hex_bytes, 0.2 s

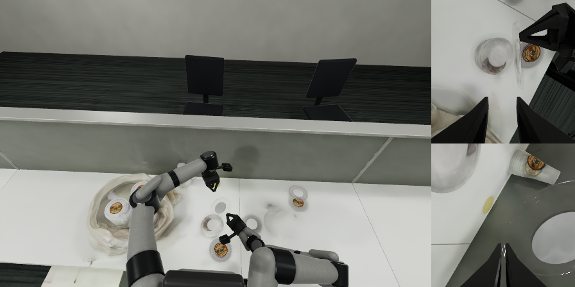R 80 1043 487, -48 40 78, -48 -86 15, 4. L 1 897 559, 19 95 -25, 32 -30 -90, 28. Camera 1197, 1 72 69, 100 -2 0

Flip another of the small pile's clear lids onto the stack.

80686187C7C87B0723FFF81B8258AA7587BB6EAAC4
